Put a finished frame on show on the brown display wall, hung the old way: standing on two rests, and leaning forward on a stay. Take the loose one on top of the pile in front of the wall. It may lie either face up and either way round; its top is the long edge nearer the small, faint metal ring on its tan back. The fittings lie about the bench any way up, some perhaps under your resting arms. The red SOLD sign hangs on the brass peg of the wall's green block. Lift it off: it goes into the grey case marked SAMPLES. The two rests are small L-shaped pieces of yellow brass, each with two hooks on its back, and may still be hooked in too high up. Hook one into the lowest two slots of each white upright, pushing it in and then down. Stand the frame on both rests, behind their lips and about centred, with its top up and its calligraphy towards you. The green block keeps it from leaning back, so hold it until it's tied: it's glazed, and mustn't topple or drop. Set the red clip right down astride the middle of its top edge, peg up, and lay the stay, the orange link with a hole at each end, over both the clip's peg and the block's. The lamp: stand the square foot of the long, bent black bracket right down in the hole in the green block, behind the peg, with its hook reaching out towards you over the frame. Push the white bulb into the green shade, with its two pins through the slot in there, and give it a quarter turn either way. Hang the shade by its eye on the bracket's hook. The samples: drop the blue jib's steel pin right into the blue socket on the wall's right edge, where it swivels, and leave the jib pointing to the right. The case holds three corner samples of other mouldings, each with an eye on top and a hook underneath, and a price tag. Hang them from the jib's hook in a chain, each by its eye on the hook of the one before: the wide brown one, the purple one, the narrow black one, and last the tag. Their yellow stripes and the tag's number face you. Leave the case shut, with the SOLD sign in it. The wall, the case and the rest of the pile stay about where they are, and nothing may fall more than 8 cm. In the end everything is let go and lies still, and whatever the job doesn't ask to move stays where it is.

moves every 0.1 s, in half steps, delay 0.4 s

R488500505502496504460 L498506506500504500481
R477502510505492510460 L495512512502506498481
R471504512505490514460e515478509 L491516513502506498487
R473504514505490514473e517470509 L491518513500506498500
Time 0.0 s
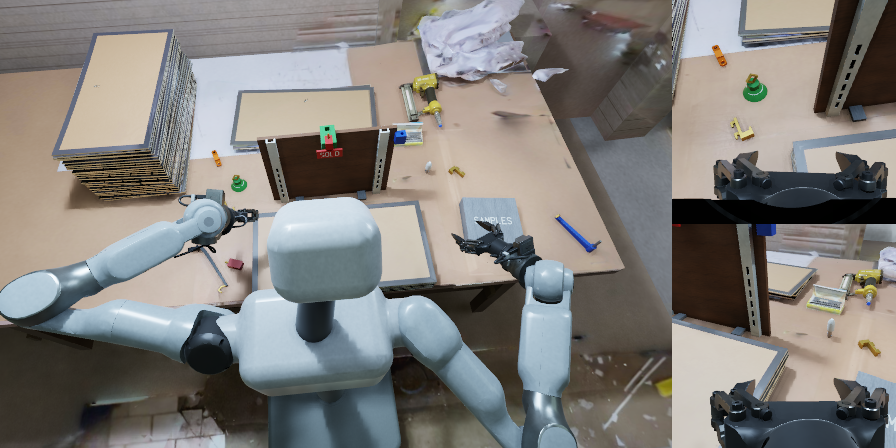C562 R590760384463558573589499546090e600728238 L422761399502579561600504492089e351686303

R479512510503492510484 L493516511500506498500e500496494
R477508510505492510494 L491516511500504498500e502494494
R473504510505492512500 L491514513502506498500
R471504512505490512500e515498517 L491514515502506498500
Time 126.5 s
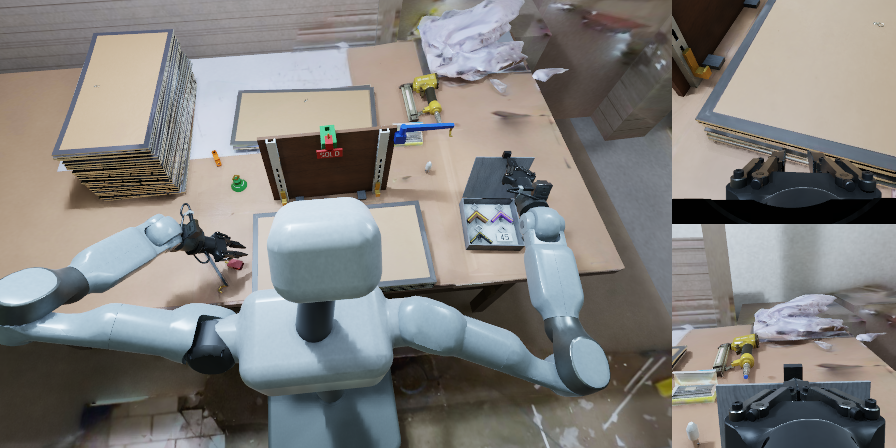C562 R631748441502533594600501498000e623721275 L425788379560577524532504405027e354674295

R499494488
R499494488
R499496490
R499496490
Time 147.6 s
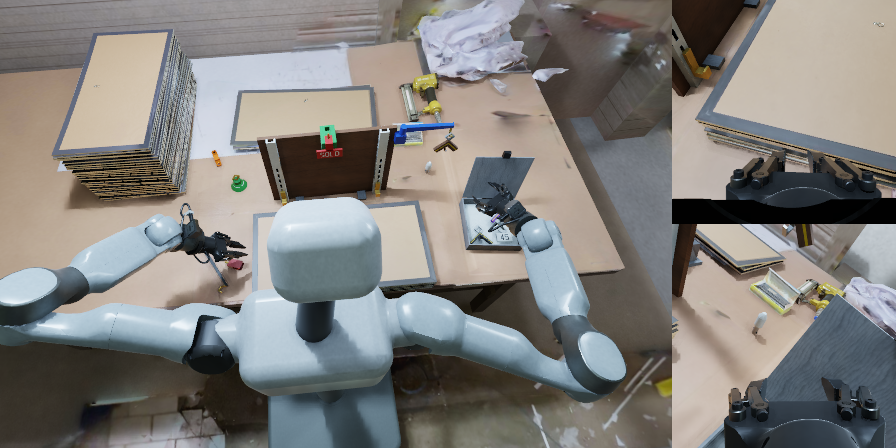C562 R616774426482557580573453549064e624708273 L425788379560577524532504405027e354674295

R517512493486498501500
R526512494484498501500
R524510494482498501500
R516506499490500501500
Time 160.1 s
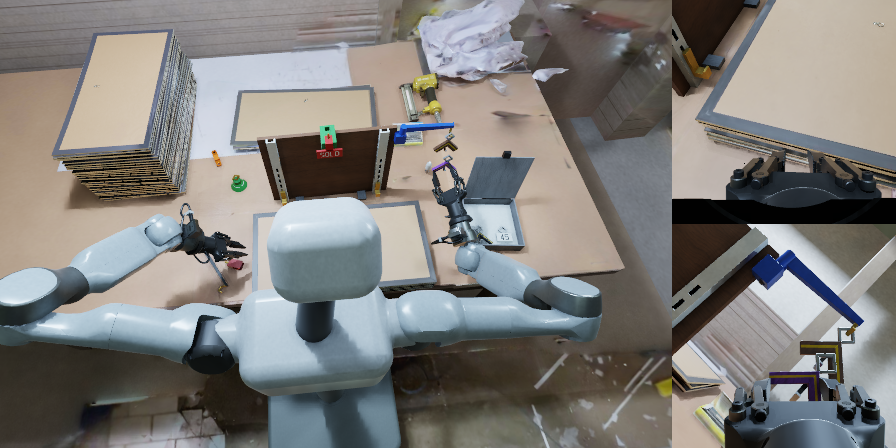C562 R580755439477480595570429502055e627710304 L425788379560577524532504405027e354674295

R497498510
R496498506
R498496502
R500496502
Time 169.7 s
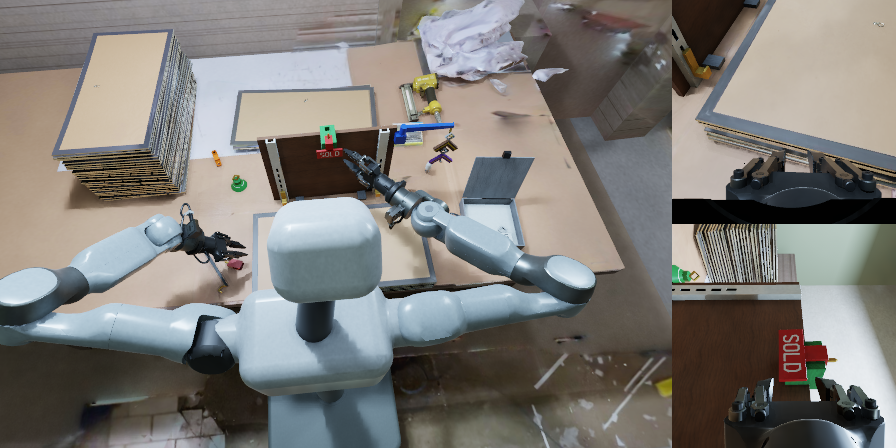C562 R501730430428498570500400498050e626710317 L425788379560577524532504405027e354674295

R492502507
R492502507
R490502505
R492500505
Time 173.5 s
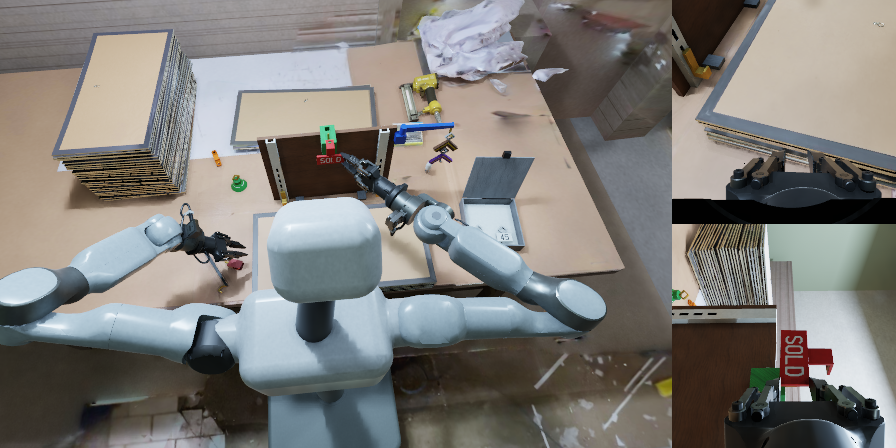C562 R499715415427500569500400500033e627713304 L425788379560577524532504405027e354674295

hold
hold
hold
hold
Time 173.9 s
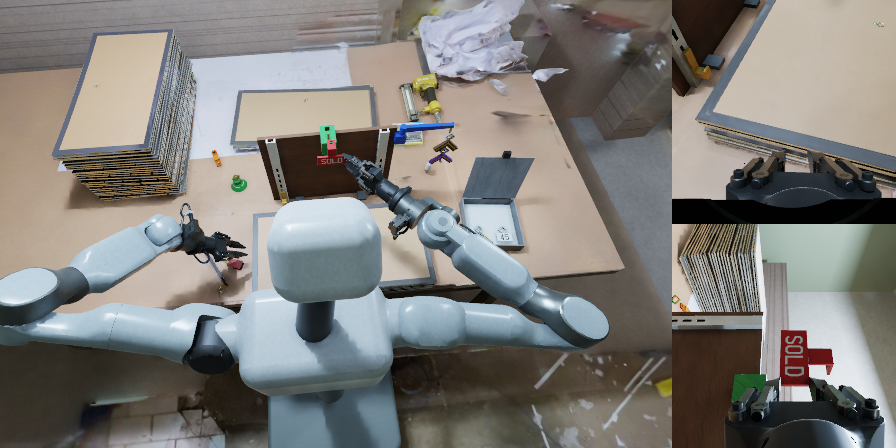C562 R500710411428498569500400498033e627716296 L425788379560577524532504405027e354674295

R514504505498502500490e499504490
R552518524492508501490e497514464
R610538548484516499490e491530432
R663556556476524502490e483546403
R704566547472528506490e469560384
R722576523471528512490e454572375
R729584499473530516490e439580378
R710590470477526520490e427582387
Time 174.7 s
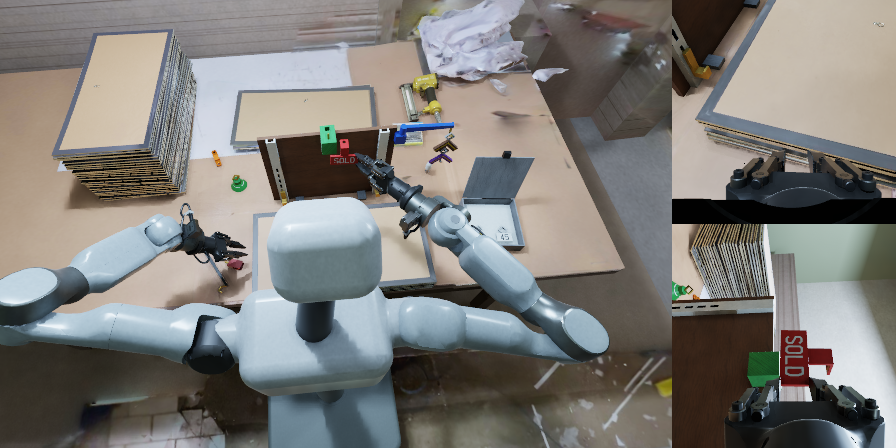C562 R513716415431505573500400506033e626720288 L425788379560577524532504405027e354674295

R681588450482522521490e422578402
R646584443486518521490e424568422
R604568448489514517490e436554445
R564544465493510511490e457534467
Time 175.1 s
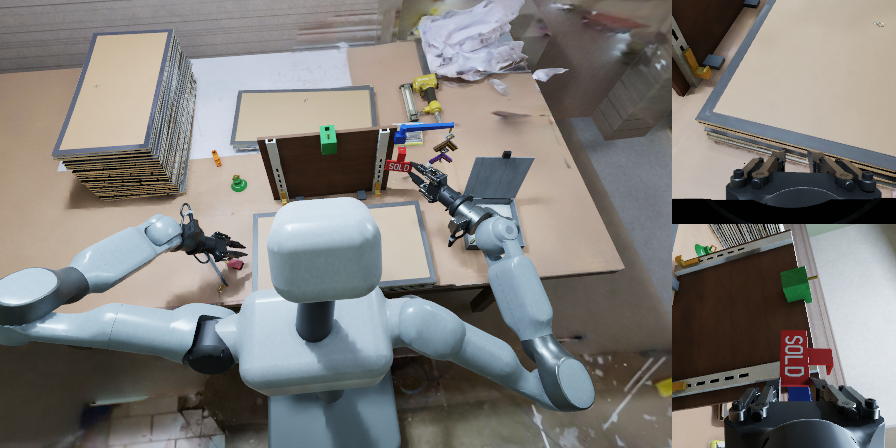C562 R553732417442516580509404526033e617733266 L425788379560577524532504405027e354674295

R527516486498504506490e481514485
R508506495
R502504498
hold
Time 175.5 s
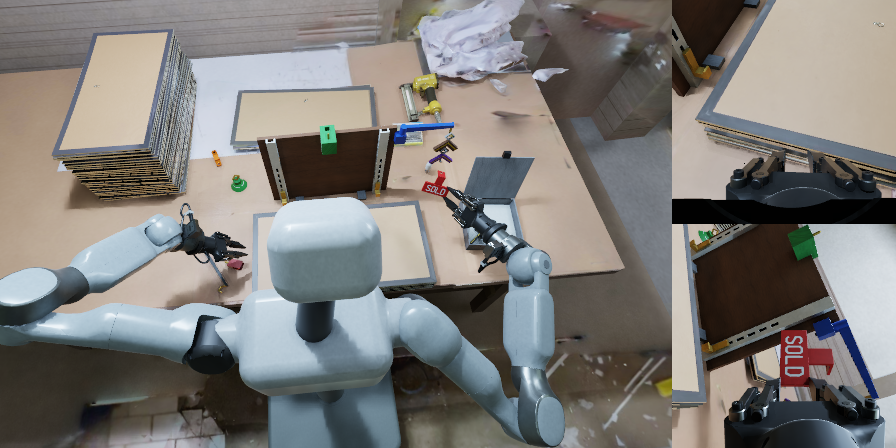C562 R578747406448518584523409533033e605745252 L425788379560577524532504405027e354674295

hold
R514512503494504500490e504494502
R553540512482510499490e521476508
R602572518464516499490e542450523
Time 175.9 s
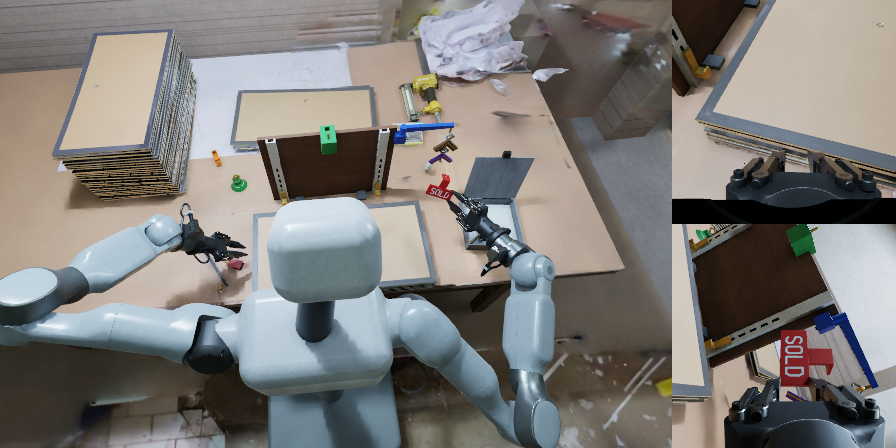C562 R580748405449517584525409533033e603746251 L425788379560577524532504405027e354674295

R642592519450520502490e559428538
R660596516442524504490e566414555
R661594512438526507490e568410571
R643578507439526511490e563412585
R617562507443524514490e553420594
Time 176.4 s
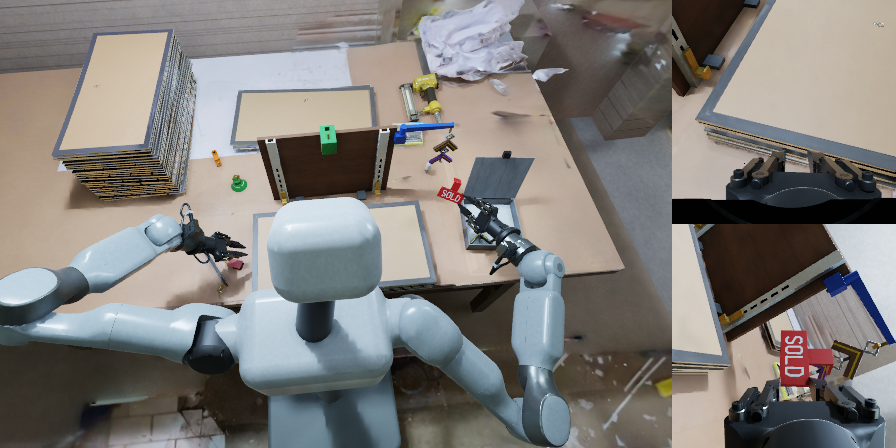C562 R594759407456532584530417547033e608740254 L425788379560577524532504405027e354674295

R583544510449520518490e543434597
R553532512457516517490e531450590
R527518514469512514490e520466573
R511510511483506509490e511480545
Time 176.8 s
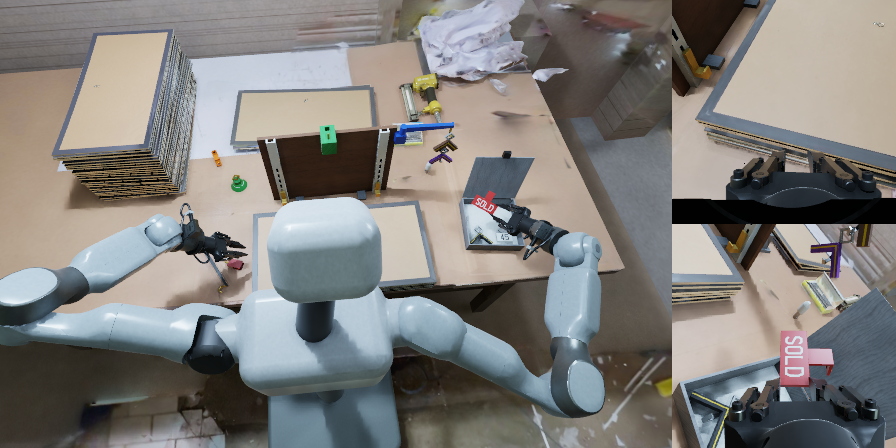C562 R625777408467563570548447570033e620724267 L425788379560577524532504405027e354674295

R502504506494502502490e504492520
hold
hold
hold
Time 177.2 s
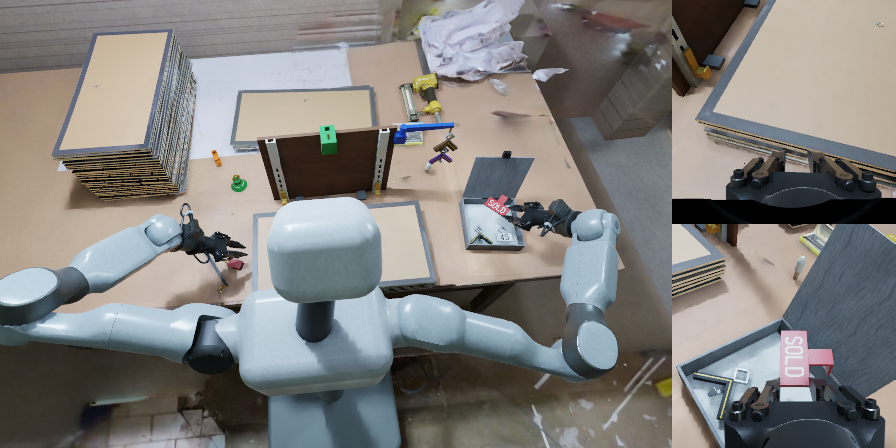C562 R635783409465576555561474575033e626715282 L425788379560577524532504405027e354674295

hold
R500506504
R498514506
R494520506
R494518504
R494516504
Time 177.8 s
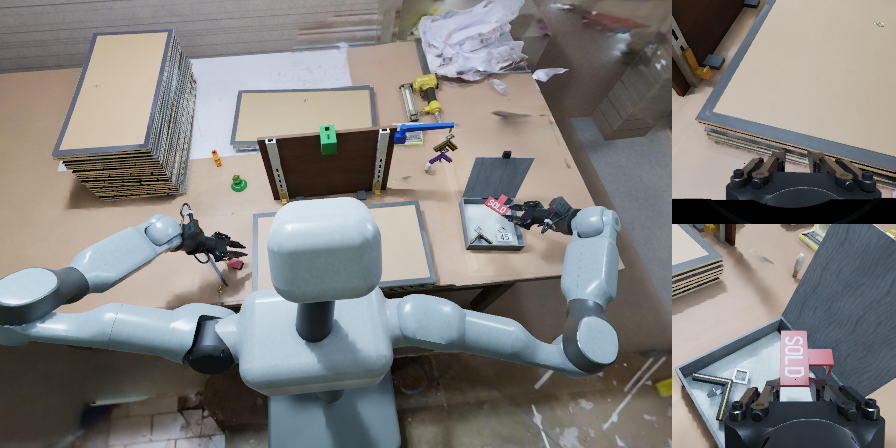C562 R635783409465576554562475575033e626714284 L425788379560577524532504405027e354674295

R496516504
R496514502
R496512502
R496512502
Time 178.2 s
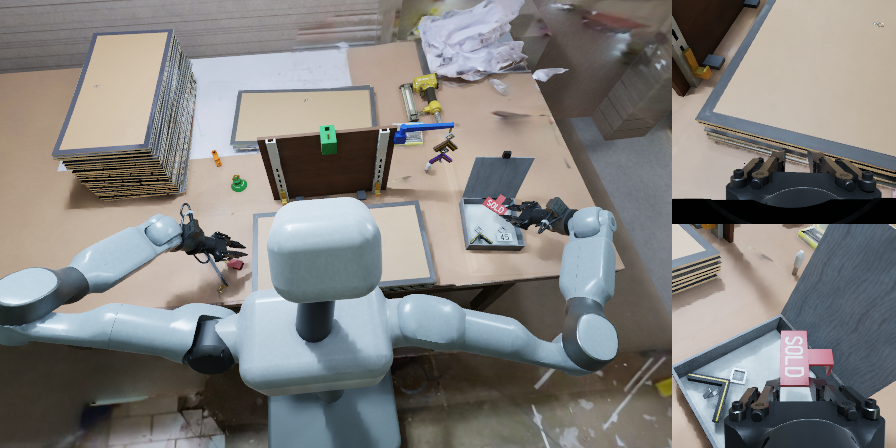C562 R635786411465576554562475574033e626714285 L425788379560577524532504405027e354674295

R496512502
R496512502
R496512502
R496512502
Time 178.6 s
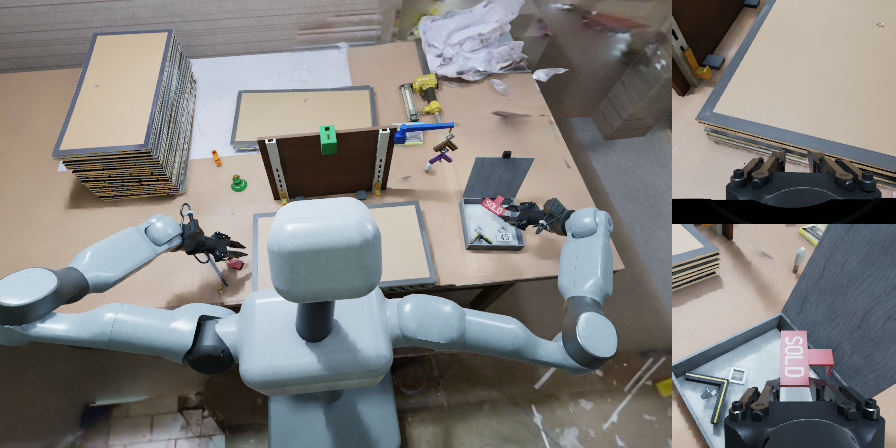C562 R634788411465576554562475574033e626713286 L425788379560577524532504405027e354674295

R496512502
R496512504
R496512504
R496512502
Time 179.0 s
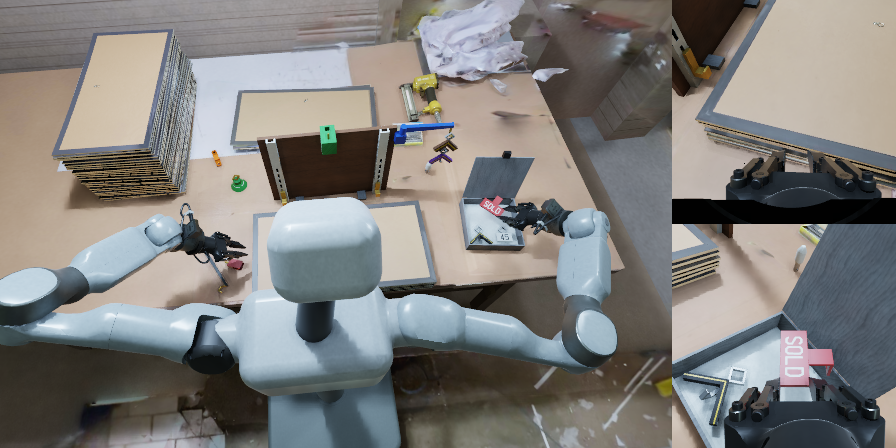C562 R634790412465576554562475575033e627713287 L425788379560577524532504405027e354674295

R498510500
R498506500
hold
hold
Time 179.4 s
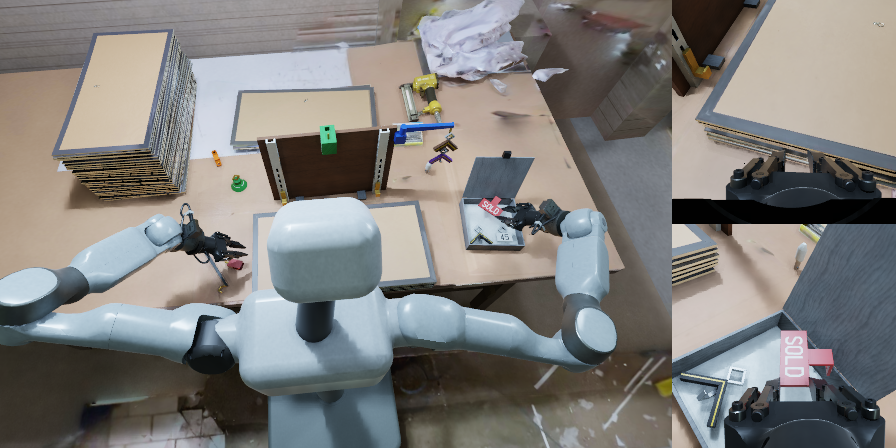C562 R633792413465576554562475575033e627713287 L425788379560577524532504405027e354674295

hold
R498510500
R500516500500498502490
R500520498
R500520498
R498516498
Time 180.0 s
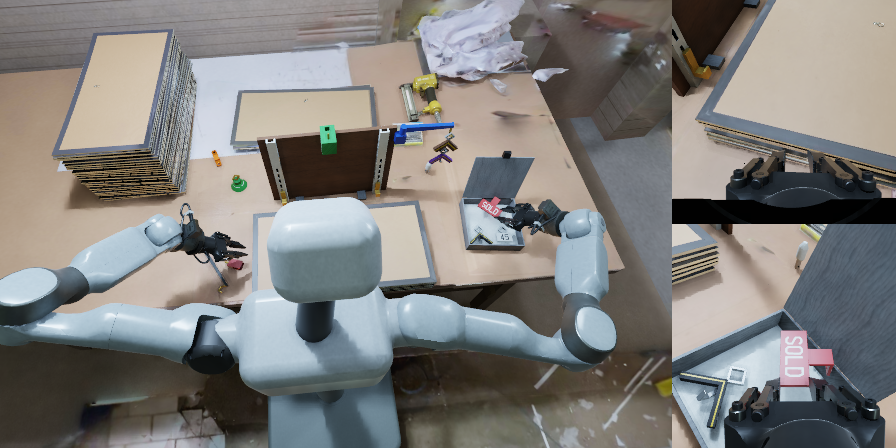C562 R633793413465576554562475575033e627713288 L425788379560577524532504405027e354674295

R500514498500500502490
R500510500
R502512498
R498510500
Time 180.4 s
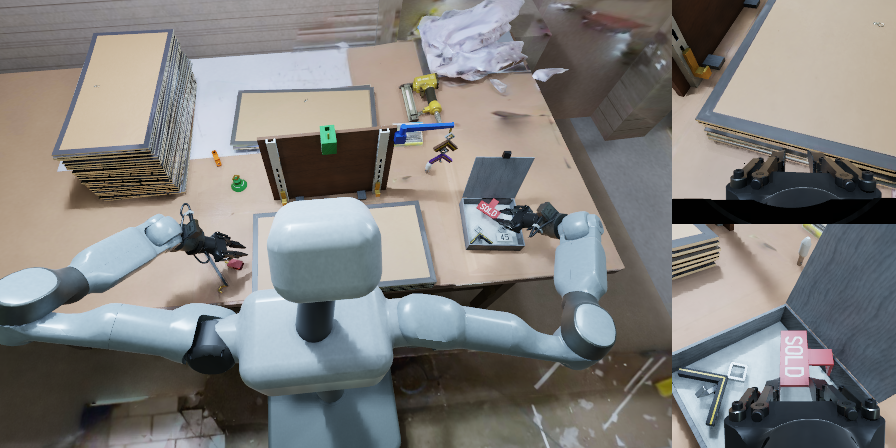C562 R633796413464576554561476575033e627713289 L425788379560577524532504405027e354674295

R500512498
R500510500
R500510500
R500510500
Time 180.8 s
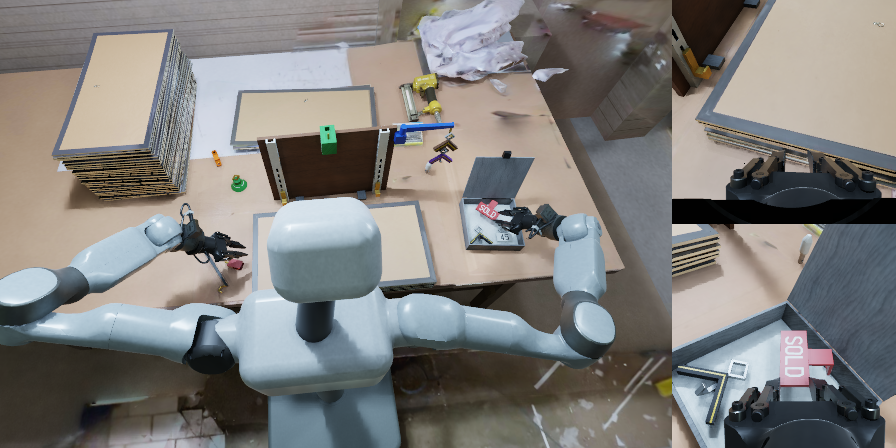C562 R633798413464576554562476575033e627713290 L425788379560577524532504405027e354674295

R500512498
R500512498
R500510500
R500510500
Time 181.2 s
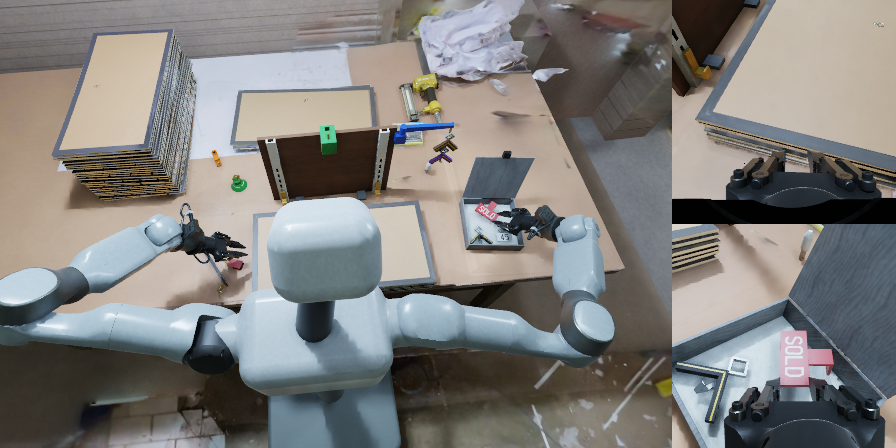C562 R633800413464576554562476575033e627713290 L425788379560577524532504405027e354674295

R500508500
R500506498
hold
hold
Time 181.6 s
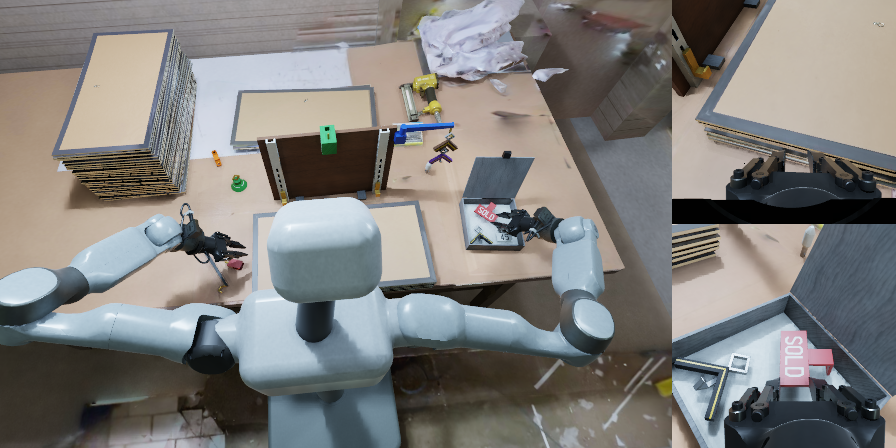C562 R633802413464576554562476575033e627713291 L425788379560577524532504405027e354674295

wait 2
R500500500502500500514 L506512500500500500473
R500500500502500500510 L510522499500500500473
R500500498500500500508 L514528497498500500484
L514526497
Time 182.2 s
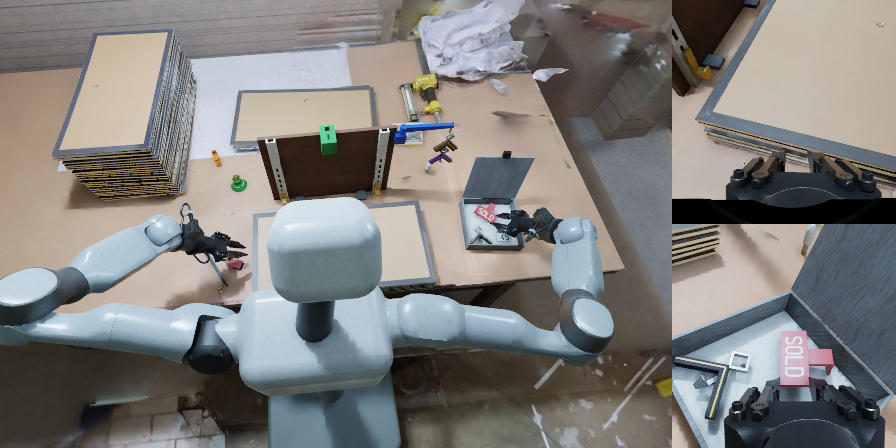C562 R633803413464576554562476575033e627712291 L425788379560577524532504405027e354674296

R502490496 L512516499
R505478490 L510506499
R509470491 L510502501
R509468491 L510502499
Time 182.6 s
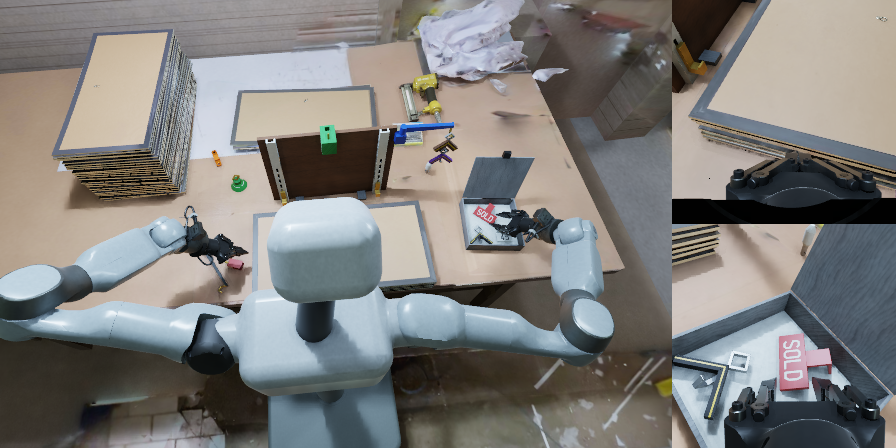C562 R633803413464575555562475575042e627713291 L426792379560577523532504405000e354676298

R509470491 L510502499
R509470491 L510502499
R509470491 L512500499
R508472493 L514500499
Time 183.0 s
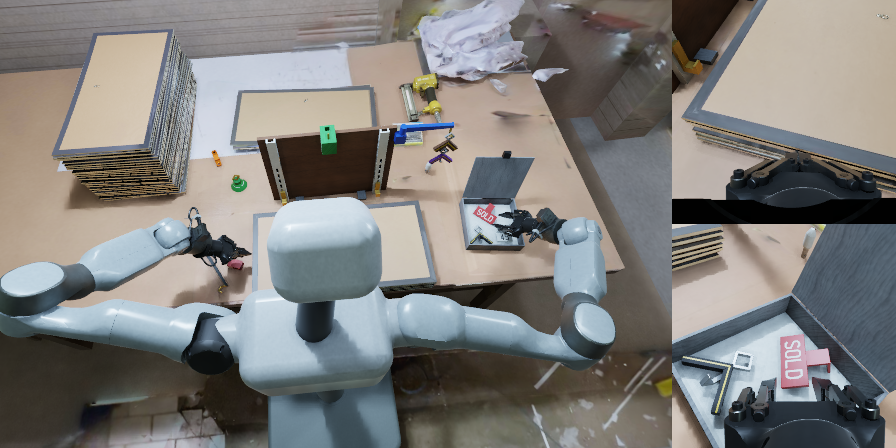C562 R634800410463576554562476575042e627713289 L428794379560577523532503405000e353677300

R503476488506502496500 L516500497
R497478482512502493500 L520498494
R494478478514500495500 L521498492
R496478476512500495500 L521498492
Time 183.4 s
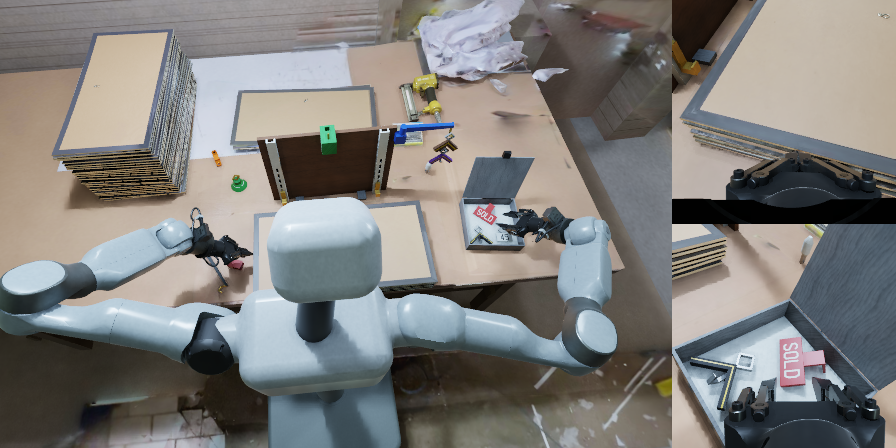C562 R635794408463576554562476575042e626713285 L429794379559577523532504405000e353677301

R497482482510502493500 L518498495
R493486481514502493500 L520498494
R488490477515500491500 L522498494
R490496471515502491500 L523498492
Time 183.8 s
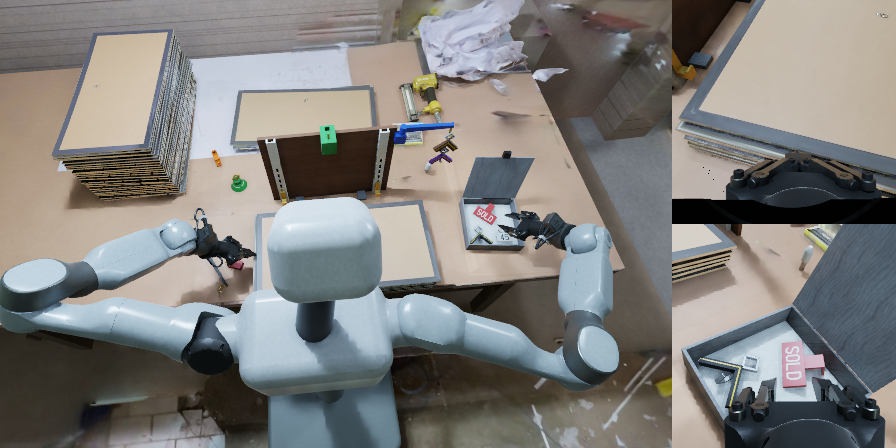C562 R634791405466573559561469573042e624714277 L432794378559577523533504406000e354677302

R486498471515502491500 L523498492
R490500479510500495500 L517498493
R490500479510500495500 L517498493
R490498479513500491500 L518500495
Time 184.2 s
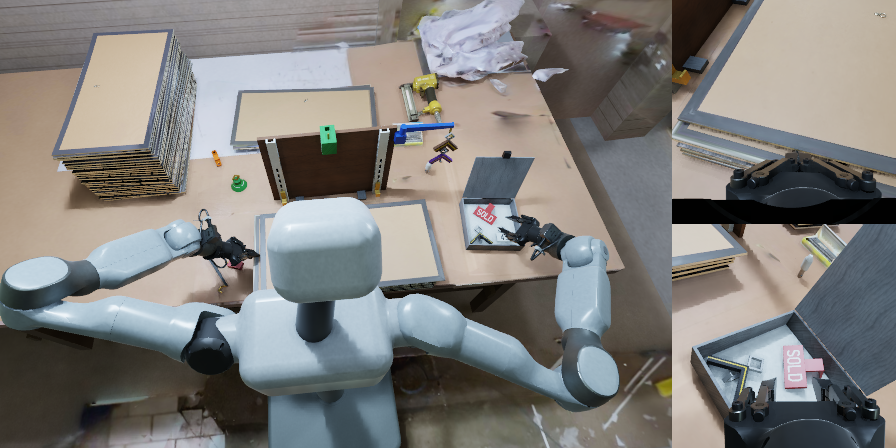C562 R633788401471569566559458569042e621715267 L435794378559577523533504406000e354677303

R486500471513500491500 L521500492
R486498471513502491500 L521498492
R488500477510502493500 L517498493
R491500481508500495500 L504488496
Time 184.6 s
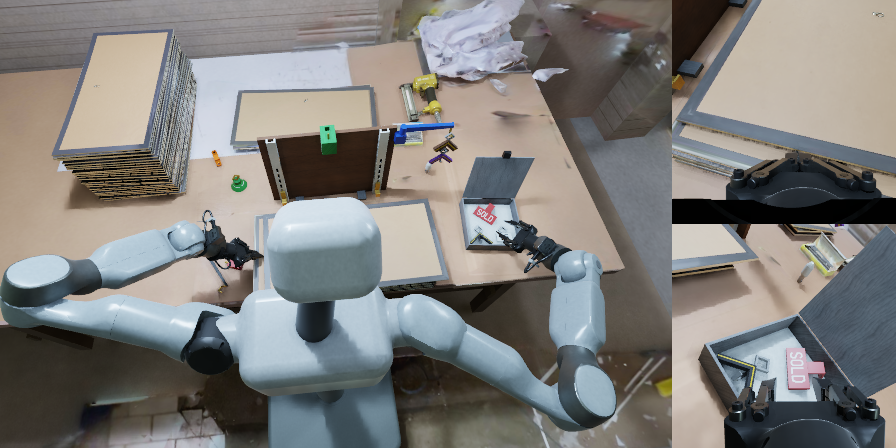C562 R631788398475564572556449565042e617716259 L438794377559577523533504406000e354677304

R491498483508500493500 L494478496
R491500481508502493500 L488474497
R489500481510500493500 L486476497
R491502481510500493500 L484476499
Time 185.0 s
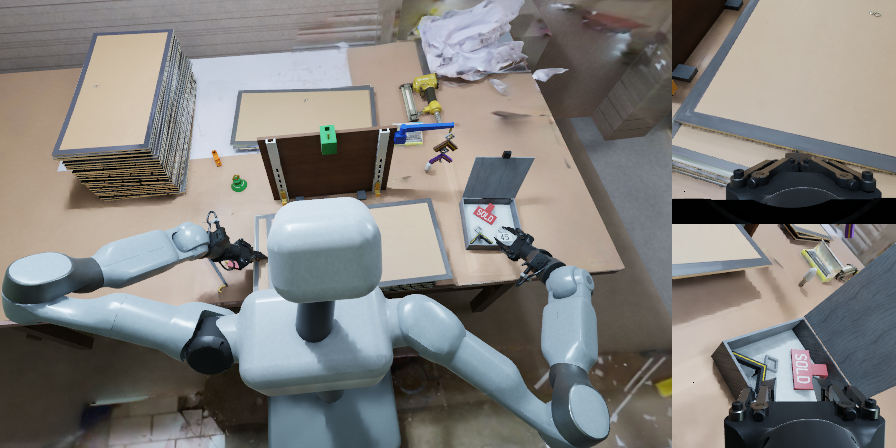C562 R628788393479560577553440561042e612717250 L441794376559577523532504405000e354677305

R491502481508502493500 L484476499
R491500483508500493500 L484476499
R486498479510500493500 L490486501
R488500477511500491500 L496496500
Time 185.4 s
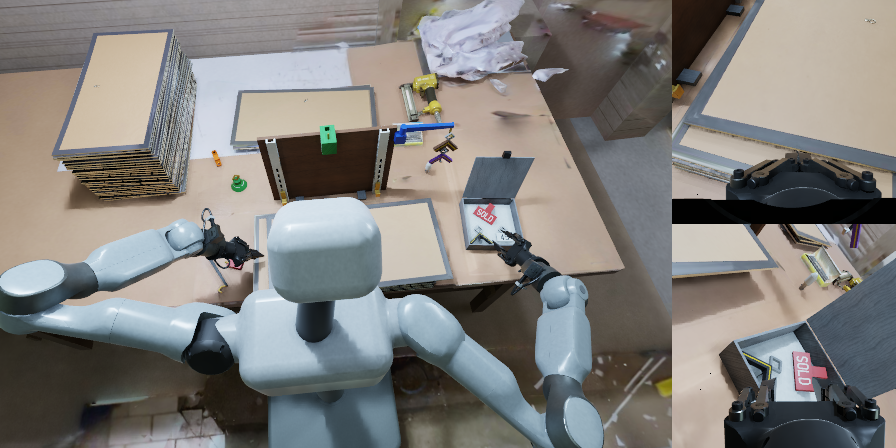C562 R627788390482556581549434557042e608718245 L439789375560577523532503405000e354675300

R484502473511500491500 L500500500
R486502473511502491500
R484502473511500491500
R484502473511500491500
